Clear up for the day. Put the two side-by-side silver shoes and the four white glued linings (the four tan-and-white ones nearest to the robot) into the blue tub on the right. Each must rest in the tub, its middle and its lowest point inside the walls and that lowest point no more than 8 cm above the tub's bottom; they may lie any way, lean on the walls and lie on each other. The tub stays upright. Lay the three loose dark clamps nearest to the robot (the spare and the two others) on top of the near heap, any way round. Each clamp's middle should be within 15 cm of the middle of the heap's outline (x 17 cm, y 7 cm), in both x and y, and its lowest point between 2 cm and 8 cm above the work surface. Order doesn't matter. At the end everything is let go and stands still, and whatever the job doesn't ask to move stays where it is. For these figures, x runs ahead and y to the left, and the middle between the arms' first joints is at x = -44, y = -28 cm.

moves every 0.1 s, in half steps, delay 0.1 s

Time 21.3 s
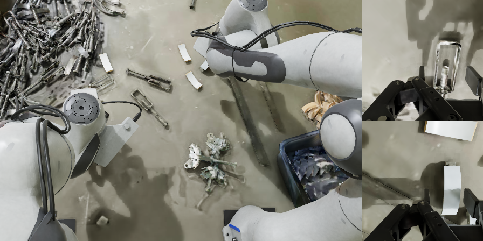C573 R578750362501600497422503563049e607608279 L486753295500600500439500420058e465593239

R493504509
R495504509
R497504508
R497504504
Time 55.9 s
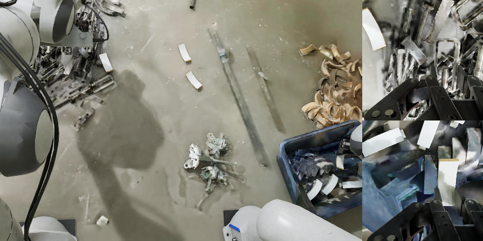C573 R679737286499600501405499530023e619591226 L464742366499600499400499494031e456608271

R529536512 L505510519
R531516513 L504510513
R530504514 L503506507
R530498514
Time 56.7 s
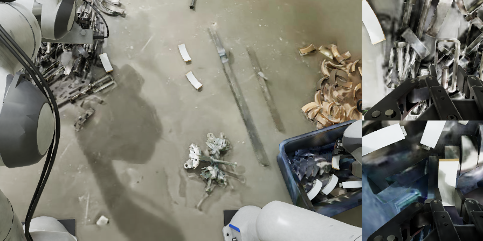C573 R682742287500600501404500529023e623592234 L465743370499600500400499496031e456610273

R508504503 L501496494
L501496494
L499496496
L499496496
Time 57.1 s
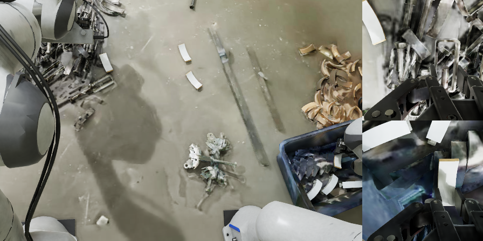C573 R683742288500600500404501529023e624592236 L465744369500600499400500495031e456610273

L498496498
R498496500 L498494498
R498496500 L500496498
R498496500 L500496498
R498496500
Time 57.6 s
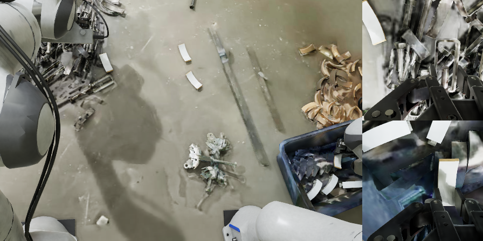C573 R683742288500600500404501529023e624592236 L465743369500600499400500495031e456610273

R498496500
R498496500
R498496500
hold
R496500497
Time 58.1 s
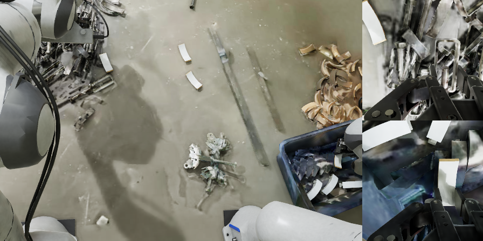C573 R683742288501600500404501529023e624592236 L465743369500600499400500495031e456610273

R496500497
R496502497
R496502497
hold
hold
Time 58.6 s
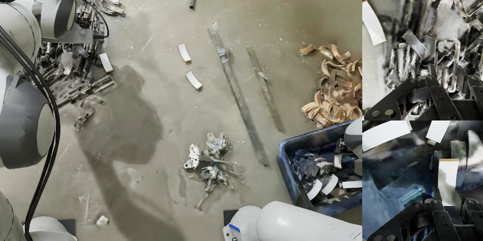C573 R683742288500600500404500529023e624592236 L465743369500600499400500496031e456610273

hold
hold
hold
R500498500500500500514 L500498500502500500514
R500498500500500500513 L500498500502500500513
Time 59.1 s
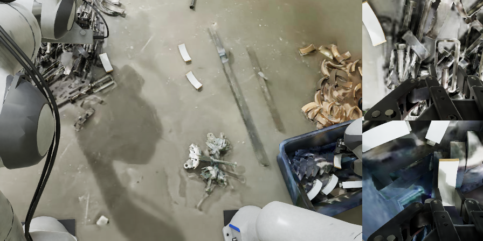C573 R683742288500600500404500529023e624592235 L465743369500600499400500496031e456609273

R500472500500500500513 L500476500502500500513
R500446498498500500507 L500454500502500500507
R494392499 L499410492
R492346501 L499372482
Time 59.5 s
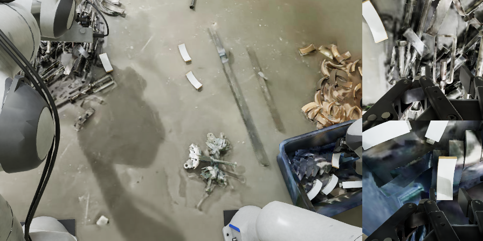C573 R682738288500600500404500528035e621592229 L465738370500600500400500495044e456607269

R463340519498500498500 L496358445
R435350531501498496500 L491358412
R390400549499488496500 L478392370
R358446562497482495500 L467424340
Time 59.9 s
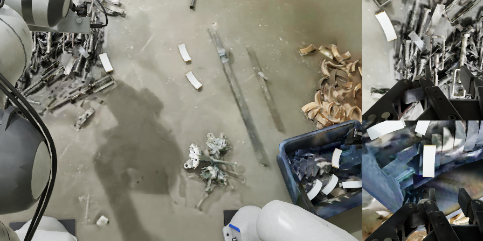C573 R675716293499600502403499525035e612592213 L464716362500600500400500495044e457599254

R336486573494472497500 L451454321
R325508580494466497500 L442470314
R324520582494458499510 L438480313
R330522585496454499510 L436482315
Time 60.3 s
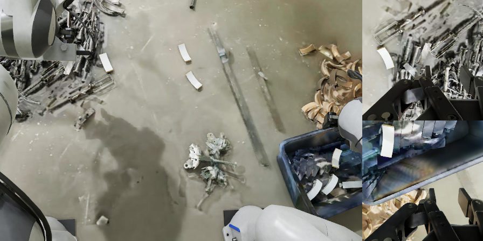C573 R649714305501600501400500505037e609593207 L457710337500600499400500495044e459592231

R334526589496450499513 L437482321
R335532591498448500505 L438482325
R335536595496444499505 L448484355
R336538600496442499500 L458486383
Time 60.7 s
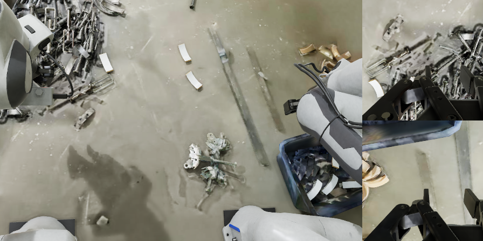C573 R623716316500600502403501478050e611592213 L449709313501600498400501495044e461592208

R335540603496442499500 L472490427
R333544605496444499500 L481492461
R329550605494450499500 L486496486
R327554604494454499500 L488498496
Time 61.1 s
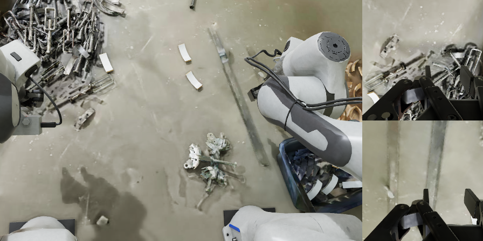C573 R599720328501600503413502451051e610591228 L447708304501600501400501495044e463595194

R325564604494464499500 L488498500
R323572604494470501500 L488498502
R341596596496482501500 L488498502
R358620589496492501500 L490498503
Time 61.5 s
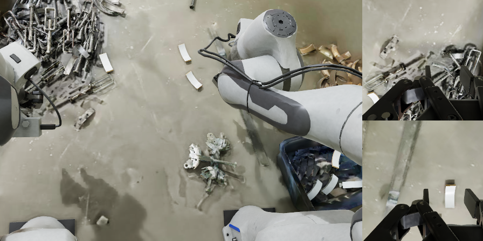C573 R577725339501600502423502436051e605593245 L447708303501600501400501495044e463595193

R402626565 L492498503
R439622546 L495498503
R467588532 L497498506
R481552521 L499498506
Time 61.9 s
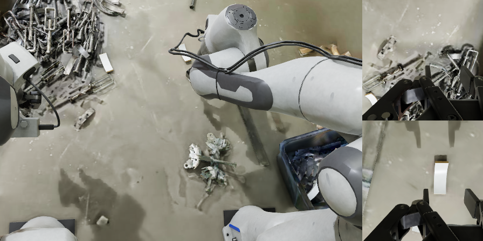C573 R564742347499600500425499434051e599599263 L446707303500600500400500496044e464595194

R485526518 L499500504
R488512514
R488510510
R491512509
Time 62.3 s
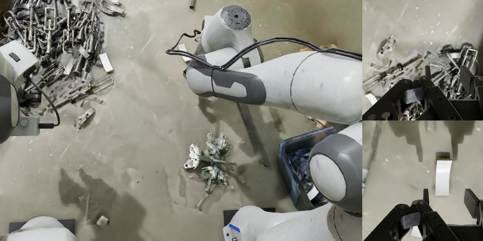C573 R563743348499600501425500434051e597601267 L445707304499600500400499496044e464595194

R491514505
R492512503
R494510501
R496504501
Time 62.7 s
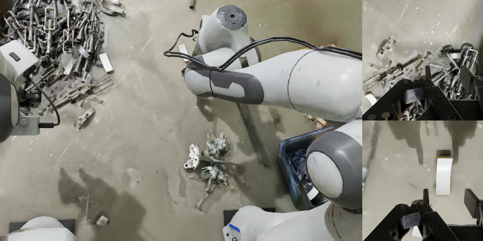C573 R562745349500600500424501435051e597602268 L445707304499600500400499496044e464595195

hold
hold
hold
hold
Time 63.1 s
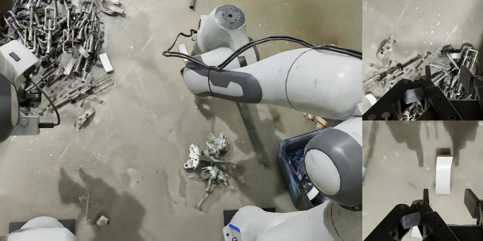C573 R562745349500600500424501435051e596603270 L445707304499600500400499496044e464595195

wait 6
R500518498
R500538500
R500550500
R500558498
R502552500
R502542502
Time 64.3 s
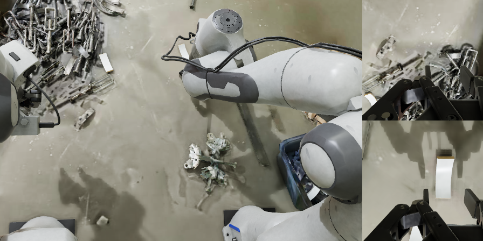C573 R561750349500600500424500435051e596604272 L445707304499600500400499496044e464595195

R503528505
R503516505
R503510507
R503508507
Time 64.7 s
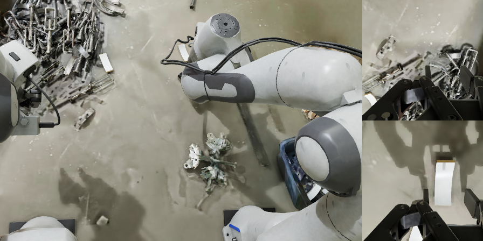C573 R561753348500600500424500435051e595606274 L445707304499600500400499496044e464595195

R503508507
R503508507
R503508507
R503508505
R501504504
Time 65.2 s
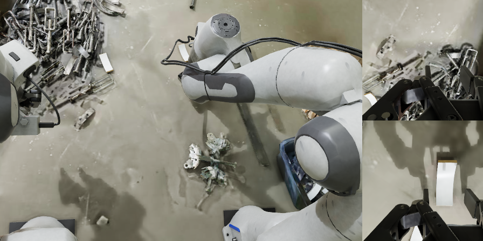C573 R562754349500600500424500435051e595606274 L445707304499600500400499496044e464595195

hold
hold
hold
hold
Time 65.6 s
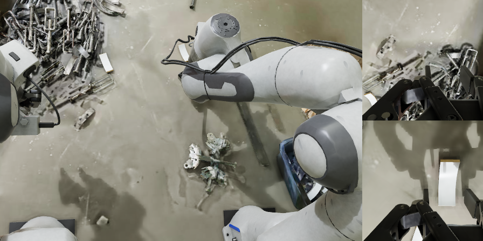C573 R562754349500600501424501435051e595607275 L445707304499600500400499496044e464595195

hold
hold
hold
R500500498500502500460
R500500498500502500460
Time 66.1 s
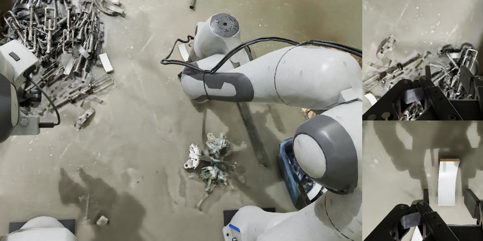C573 R562754349500600501424501435049e595607275 L445707304499600500400499496044e464595195

R500500498500500500460
R500500498500500500461
R500500498500500500470
R500500498500500500477
